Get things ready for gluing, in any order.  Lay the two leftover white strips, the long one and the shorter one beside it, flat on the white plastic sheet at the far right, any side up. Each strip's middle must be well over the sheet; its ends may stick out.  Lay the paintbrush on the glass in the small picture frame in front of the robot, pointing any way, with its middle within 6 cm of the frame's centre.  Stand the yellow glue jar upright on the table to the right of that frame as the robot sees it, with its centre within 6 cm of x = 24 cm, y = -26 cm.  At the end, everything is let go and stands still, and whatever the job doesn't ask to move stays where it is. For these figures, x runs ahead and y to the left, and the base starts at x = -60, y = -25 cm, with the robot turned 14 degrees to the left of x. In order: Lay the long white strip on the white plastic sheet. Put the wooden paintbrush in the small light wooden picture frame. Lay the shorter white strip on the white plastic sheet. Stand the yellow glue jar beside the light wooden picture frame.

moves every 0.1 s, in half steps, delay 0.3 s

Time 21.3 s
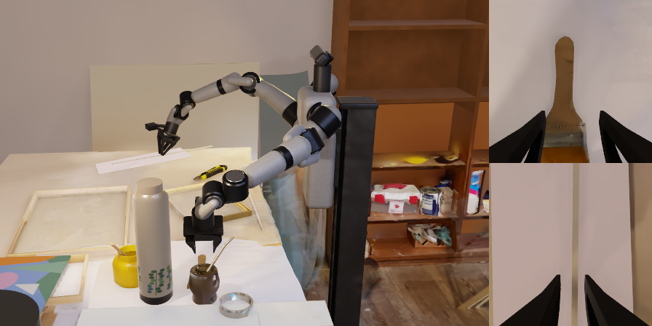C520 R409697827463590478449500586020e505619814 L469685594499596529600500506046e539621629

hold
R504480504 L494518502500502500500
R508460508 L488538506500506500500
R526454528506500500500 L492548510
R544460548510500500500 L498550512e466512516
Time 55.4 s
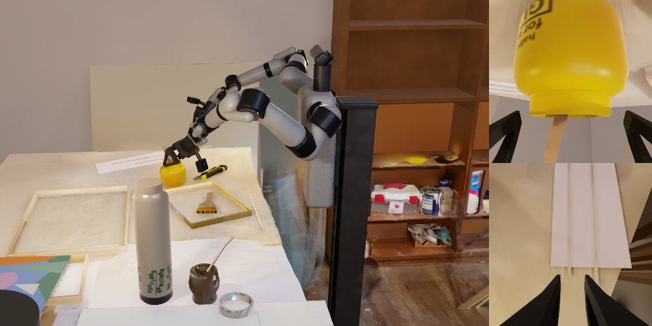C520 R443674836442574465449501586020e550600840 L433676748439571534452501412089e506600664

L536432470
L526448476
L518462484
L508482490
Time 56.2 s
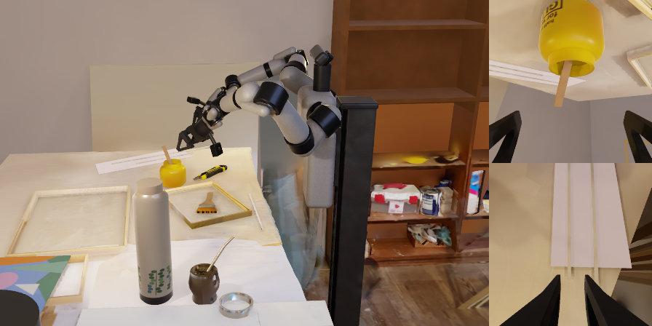C520 R443674836442574465449501586020e550600840 L443660742438570535452501412089e516594654

L496498498
hold
hold
hold
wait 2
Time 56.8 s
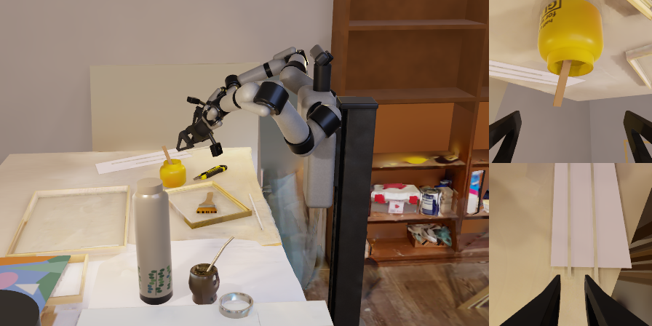C520 R443674836442574465449501586020e550600840 L443660742438570534452501412089e516594654

hold
hold
hold
hold
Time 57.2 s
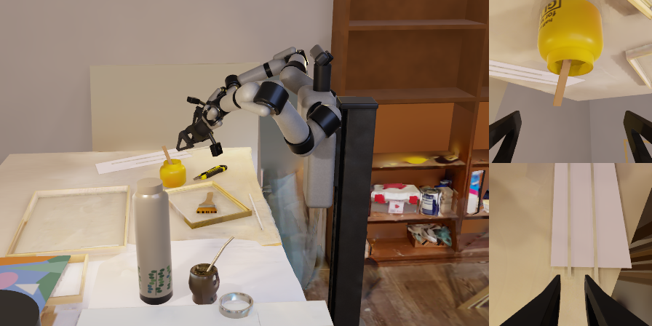C520 R443674836442574465449501586020e550600840 L443660742438570534452500412089e516594654

hold
hold
hold
hold
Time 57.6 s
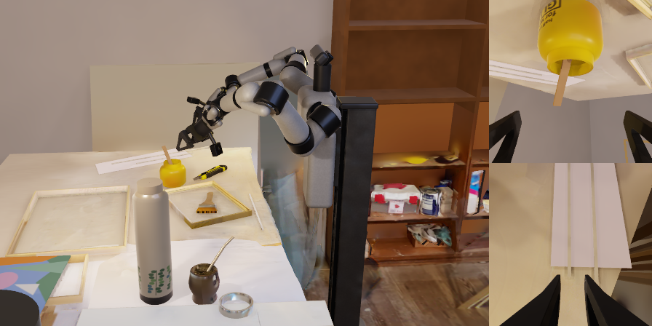C520 R443674836442574465449501586020e550600840 L443660742438570534452500412089e516594654

done
